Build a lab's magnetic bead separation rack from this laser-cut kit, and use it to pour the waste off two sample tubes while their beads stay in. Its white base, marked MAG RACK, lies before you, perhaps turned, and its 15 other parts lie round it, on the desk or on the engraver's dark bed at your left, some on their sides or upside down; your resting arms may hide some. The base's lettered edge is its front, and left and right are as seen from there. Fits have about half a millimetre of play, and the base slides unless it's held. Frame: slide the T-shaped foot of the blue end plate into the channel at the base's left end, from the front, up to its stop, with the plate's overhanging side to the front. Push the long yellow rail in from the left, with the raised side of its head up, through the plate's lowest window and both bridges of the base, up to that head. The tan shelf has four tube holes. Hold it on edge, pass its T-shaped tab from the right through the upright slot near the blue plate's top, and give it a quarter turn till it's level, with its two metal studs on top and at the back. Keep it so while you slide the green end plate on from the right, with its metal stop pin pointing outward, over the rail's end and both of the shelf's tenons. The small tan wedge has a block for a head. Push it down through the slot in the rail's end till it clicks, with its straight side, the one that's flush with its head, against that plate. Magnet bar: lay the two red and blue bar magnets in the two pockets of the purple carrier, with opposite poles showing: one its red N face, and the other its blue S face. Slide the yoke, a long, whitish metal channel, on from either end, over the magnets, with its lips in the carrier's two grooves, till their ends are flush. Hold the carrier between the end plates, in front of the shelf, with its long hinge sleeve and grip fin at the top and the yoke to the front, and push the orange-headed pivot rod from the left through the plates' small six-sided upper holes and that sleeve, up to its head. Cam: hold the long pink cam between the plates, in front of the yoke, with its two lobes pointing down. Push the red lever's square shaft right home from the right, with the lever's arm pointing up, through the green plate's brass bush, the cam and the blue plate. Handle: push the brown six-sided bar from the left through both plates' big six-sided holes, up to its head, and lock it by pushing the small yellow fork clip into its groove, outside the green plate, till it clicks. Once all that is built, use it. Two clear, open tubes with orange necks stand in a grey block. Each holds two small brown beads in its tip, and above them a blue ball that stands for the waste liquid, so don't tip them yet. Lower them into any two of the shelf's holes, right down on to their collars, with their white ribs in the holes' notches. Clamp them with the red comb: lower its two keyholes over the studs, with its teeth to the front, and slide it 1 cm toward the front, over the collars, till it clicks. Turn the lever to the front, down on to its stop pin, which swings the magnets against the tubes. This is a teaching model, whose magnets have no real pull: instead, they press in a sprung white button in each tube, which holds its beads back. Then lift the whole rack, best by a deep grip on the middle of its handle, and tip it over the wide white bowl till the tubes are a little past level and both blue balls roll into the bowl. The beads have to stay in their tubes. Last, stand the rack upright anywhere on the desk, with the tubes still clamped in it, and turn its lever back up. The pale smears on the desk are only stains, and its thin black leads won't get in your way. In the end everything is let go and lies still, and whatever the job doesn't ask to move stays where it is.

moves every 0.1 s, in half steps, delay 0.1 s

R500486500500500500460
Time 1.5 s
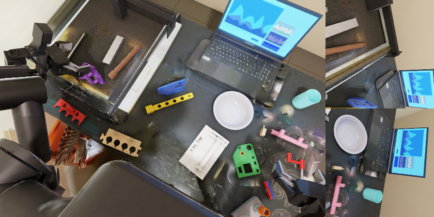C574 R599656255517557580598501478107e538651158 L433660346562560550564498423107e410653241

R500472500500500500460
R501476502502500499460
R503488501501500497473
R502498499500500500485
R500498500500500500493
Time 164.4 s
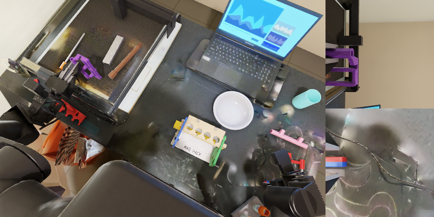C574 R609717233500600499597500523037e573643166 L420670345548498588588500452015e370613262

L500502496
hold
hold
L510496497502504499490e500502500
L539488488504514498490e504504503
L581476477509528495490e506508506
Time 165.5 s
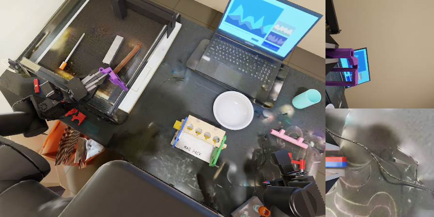C574 R609717233500600499597500523037e573643166 L456659326586486549550510414015e372614267

L636444351544584502490e524520528
L612460336553586506490e525518530
L582482339560586511490e529516532
L553510352568584516490e530514536
L526536378572580521490e532510539
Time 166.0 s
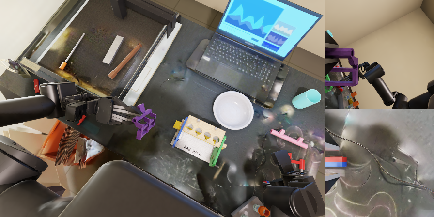C574 R609717233500600499597500523037e573643166 L484653283593493464473552419015e378618274

L504560414577574525490e533508541
L488574456581566525490e533504541
L480578501582556527490e532502539
L480574543583548528490e531498538
L481562576582538527490e530496536
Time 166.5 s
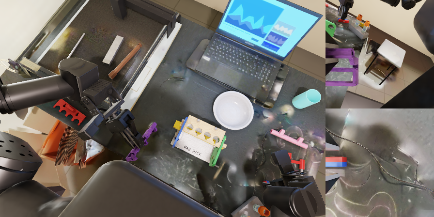C574 R609717233500600499597500523037e573643166 L481674268550556434425567500015e385620283

L488542597576530523490e527492533
L492524604568522521490e526492532
L497508601561516517490e521492527
L500496589550510514490e518492520
L503490566536506508490e513494516
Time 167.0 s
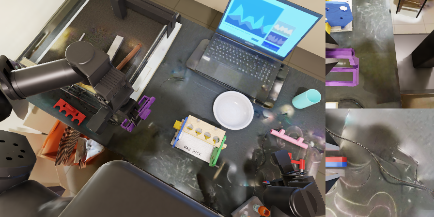C574 R609717233500600499597500523037e573643166 L476684292521595475420531551015e391618290

L505492538520504503490e507496510
L503496514507502501490e505498504
hold
hold
hold
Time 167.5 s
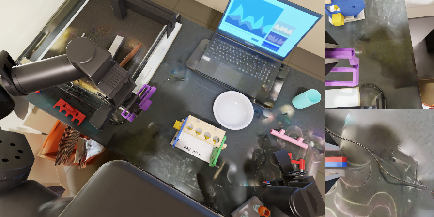C574 R609717233500600499597500523037e573643166 L476682299518597487420522556015e393617292

hold
L498512492502502504490e504504498
L492542477505506509490e507518492
L486576453505510513490e511534483
L481602426506516515490e514544475
L479610409508520516490e514550467
L483602400508520514490e514552463
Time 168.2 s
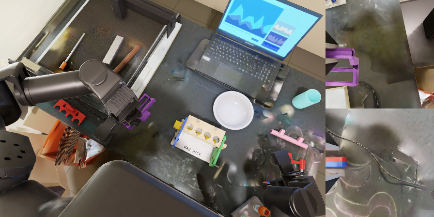C574 R609717233500600499597500523037e573643166 L473699291507600494424509565015e395624289

L487584403506520511490e514546463
L491562419506518506490e510536468
L496536446502510504490e504522478
L498514471e502510490
L499504494
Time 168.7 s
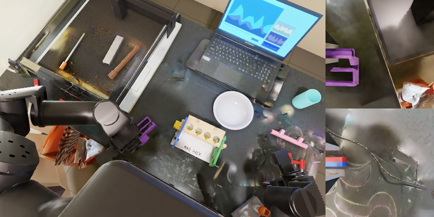C574 R609717233500600499597500523037e573643166 L471715273500600500434500575015e398633282

hold
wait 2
L497506499
L497508499
L499510498
L501510497
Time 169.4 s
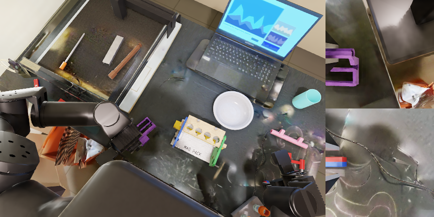C574 R609717233500600499597500523037e573643166 L470716273499600500434499575015e398633282

L501508497
L501508497
L501508497
L501506497
L501506497
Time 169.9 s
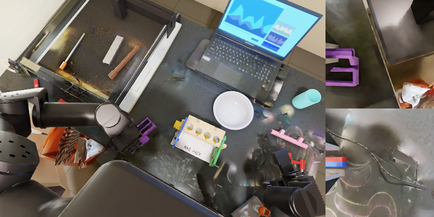C574 R609717233500600499597500523037e573643166 L471718273499600500433499575015e399634281

L500500500
hold
L500498500
L500496500
L500498500
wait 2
L498498501500500500517
L498498501500500500517
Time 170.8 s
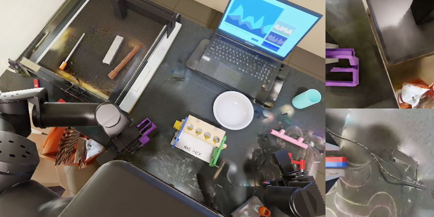C574 R609717233500600499597500523037e573643166 L470718273499600500434500575016e399634281

L500498500500500500514
hold
hold
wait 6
R500508500
R500516500503500501500
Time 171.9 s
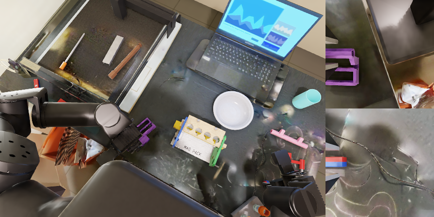C574 R609717233500600499597500524037e572643166 L470718273499600500434500575030e398634281

R497514499
R498514496
R499518498
R499518498
R500514500
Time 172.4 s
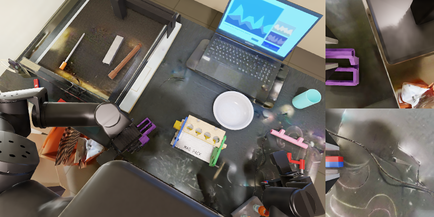C574 R609720233500600501597500524037e571644166 L470718273499600500434500575030e398634281

R500512500
R501510502
R498508501
R499508503
R501510502
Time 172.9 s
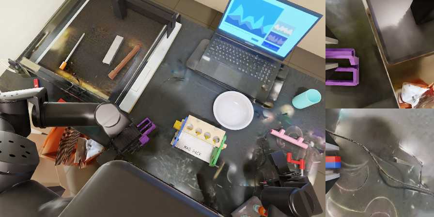C574 R608723232500600500597500524037e570644167 L470718273499600500434500575030e398634281

R501506502500502500463
R500502500500502500463
R500500500500500500476
R500500500500500500483
R500500500500500500483
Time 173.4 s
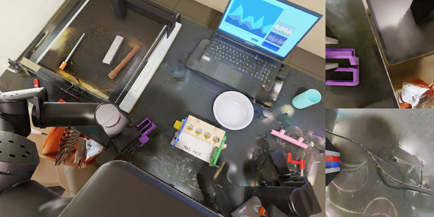C574 R608724233500600500597500523018e570645167 L470718273499600500434500575030e398634281

R500500500500500500483
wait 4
R500470500
R500440500
R504458503
R501490502
hold
hold
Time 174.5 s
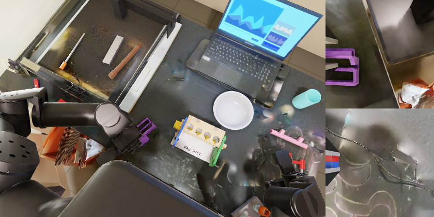C574 R609716233500600500597500523018e573642166 L470718273499600500434500575030e398634281

hold
R501496511501494497490e504498503
R506482542506482490490e514494509
R515462587514462479490e526488518
R510438630521444471490e537482528
R497418660527432465490e547474534
R474402677533420460490e555464534
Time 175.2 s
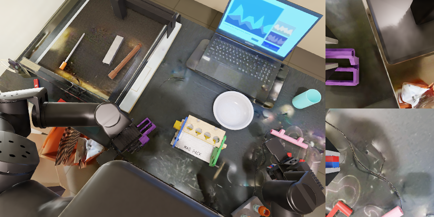C574 R610708253514598514584481551018e578640169 L470718273499600500434500575030e398634281

R441390679536412461490e559456534
R403388663537408462490e560448532
R371390637538406464490e558442528
R342404595535406472490e554438521
R329422548530408480490e550434514
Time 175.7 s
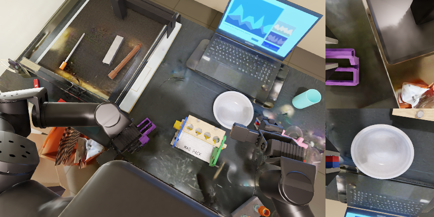C574 R587682293514579559512439578018e592628177 L470718273499600500434500575030e398634281

R327440503525414487490e546434505
R336454469520422494490e538436500
R354466442514432501490e531442495
R381474430509444504490e524448490
R406480430506456506490e517458489
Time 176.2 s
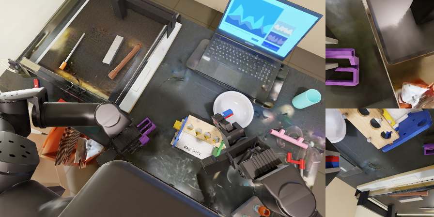C574 R544669288470565569460425553018e602613177 L470718273499600500434500575030e398634281

R433484443504468507490e511470492
R462490463500482504490e506482494
R488496486501494502490e504492498
R497496499
hold
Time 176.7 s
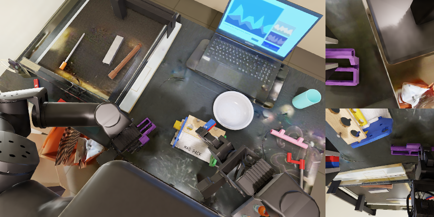C574 R532666278454562563453422542018e604607176 L470718273499600500434500575030e398634281

hold
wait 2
L500472500
L500444500
L501420506502500499506
L501408506502500499506
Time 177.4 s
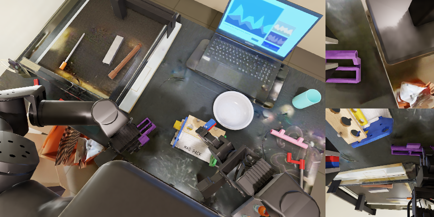C574 R532666278454562563453422542018e604607176 L470710272499600499434500575031e397632282

L502444508
L502484508
hold
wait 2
L508500507499500498500e505500504
L533494519494498494500e519502515
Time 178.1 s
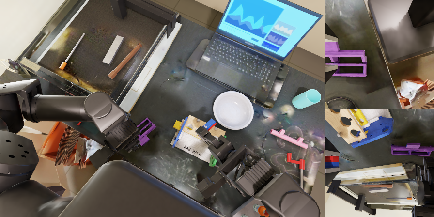C574 R532666278454562563453422542018e604607176 L471701274499600500434500575036e396629285

L565484538486498487500e544502531
L599466558481498481500e564498548
L626438576478498475500e581490559
L644408580476500467500e592476567
L653376579476500463500e595462567
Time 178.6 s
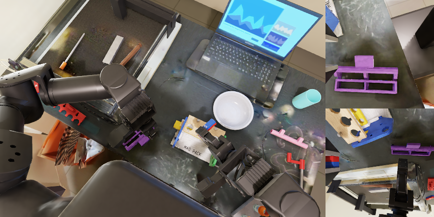C574 R532666278454562563453422542018e604607176 L488694282512598484434520572036e407629293

L647352571475502461500e596450565
L633338558477504460500e589442557
L610344546481506465500e576440546
L582370531488506473500e558448533
L549418519493504483500e535466520
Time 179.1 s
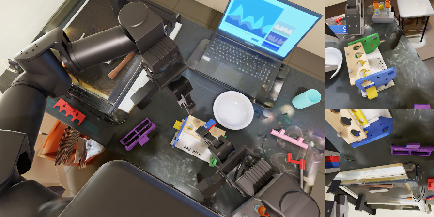C574 R532666278454562563453422542018e604607176 L524655297543581460450559564036e429616307

L520466508498502492500e513486507
L504494500
hold
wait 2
L521524480e514516492
L558562442e540544477
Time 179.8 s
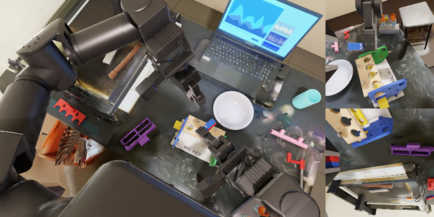C574 R532666278454562563453422542018e604607176 L529649298547578458454562564036e434613309

L565568422e548552470
L536536445e528532481
L509508484
hold
hold
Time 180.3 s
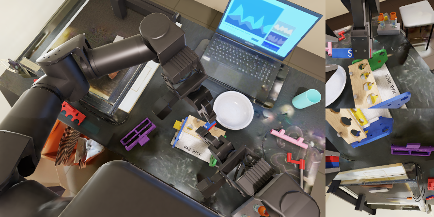C574 R532666278454562563453422542018e604607176 L538658288547577458455562564036e440620305

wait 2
L503502496
L504506495
L504508495
L504508495498498501500
L503506496
L503508496
L503508496
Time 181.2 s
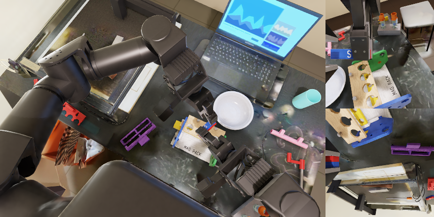C574 R532666278454562563453422542018e604607176 L539659288547577457454563563036e441621305

L503510494
L503510494
L504510495
L504508495
L504508495
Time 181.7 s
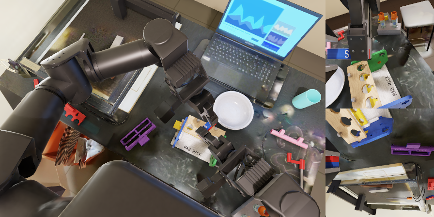C574 R532666278454562563453422542018e604607176 L540661287547577458454563563036e441622304

L504510495
L503510494
L502508495
L503508496
L504510495
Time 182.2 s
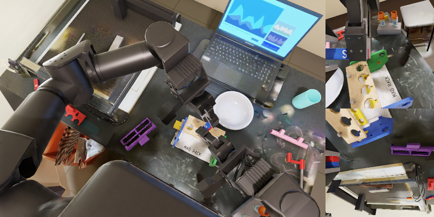C574 R532666278454562563453422542018e604607176 L541662286547577458454563563036e442622304

L502508495
L500504496501500502464
L499502498501500502464
L499502498500500500476
L499502498500500500483
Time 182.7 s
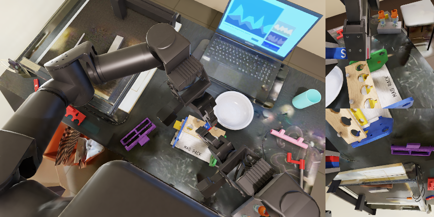C574 R532666278454562563453422542018e604607176 L542663285547578458454562563018e443623303

L499502498500500500483
L499502498500500500483
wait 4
R500500500500500500517
R500500500500500500517
R500500500500500500514
hold
hold
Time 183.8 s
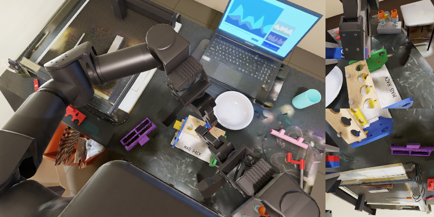C574 R532666278454562563453422542033e604607176 L541664285547578458454562563018e442623303

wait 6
R513482482
R528462463
R539444454
R542434451
R533430469500502496500
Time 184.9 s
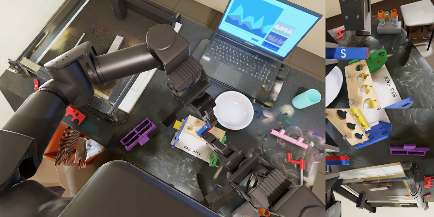C574 R537658271453562563454422542033e605598167 L541664285547578458454562563018e442623303

R524432485499504494500
R510458497
R504486500
hold
hold
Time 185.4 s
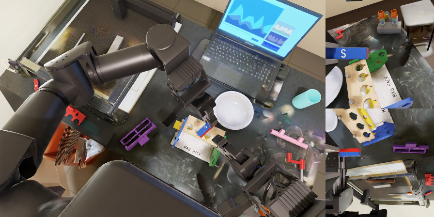C574 R541647268456563564453423543033e605589161 L541664285547578458454562563018e441623303

L476520510505500504490e485502501
L413570537518498517490e441504500
L335622560530498531490e392506496
L282640564533500541490e367500489
L285618551531502540490e376492484
L349572526519502528490e416490486
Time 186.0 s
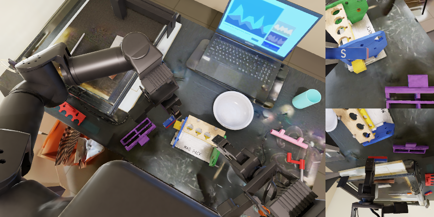C574 R541647268456563564453423543033e605589161 L508686298528593477443535574018e423623303

L433528506507502512490e462494493
L483506498
hold
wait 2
L486530499504498507490e499510494
L455594497511492521490e497532477
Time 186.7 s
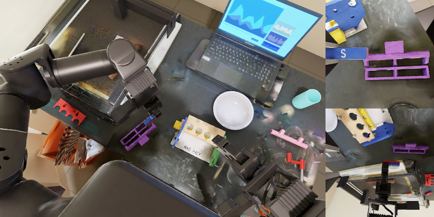C574 R541647268456563563452424543033e605589161 L494693300519597484440525576018e414623300

L426640485514490531490e495548462
L432620470509492525490e495542464
L467556477502496512490e497520481
L493514490
hold
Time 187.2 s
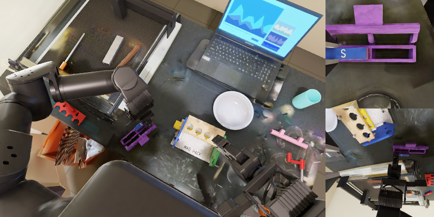C574 R541647268456563563452424543033e605589161 L482715298503600493434507574018e413629295

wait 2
L502504499
L502506499497500499490
L501508497
L500508500
L500510500
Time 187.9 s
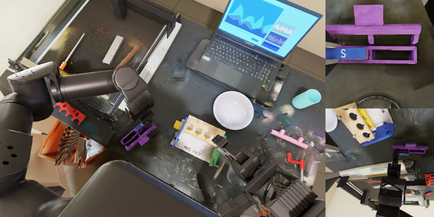C574 R541647268456563563452424543033e605589161 L483716298503600492433508574018e413630295

L499510498
L499510498
L501510497
L499508498
L498508496504500503490
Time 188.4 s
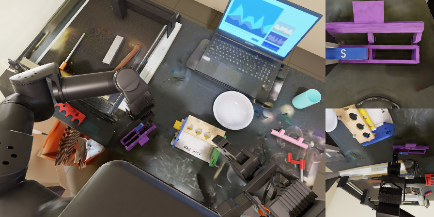C574 R541647268456563563452424543033e605589161 L483718298503600492433508574018e414630295

L499510498506500503490
L502510495508502502490
L502506495505502502490
L502502495
hold
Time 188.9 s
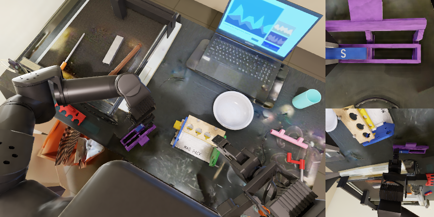C574 R541647268456563563452424543033e605589161 L483720298501600497434503575018e415631294

hold
hold
L500500500500500500517
L500500500500500500517
L500500500500500500514
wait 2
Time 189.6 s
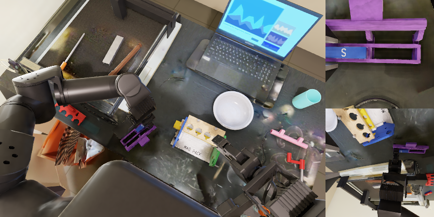C574 R541647268456563563452424544033e605589161 L483720298501600497434503575033e414631294

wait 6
L500478500
L499456503
L474436514498484496500
L445424525497470495500
L425424529496464497500
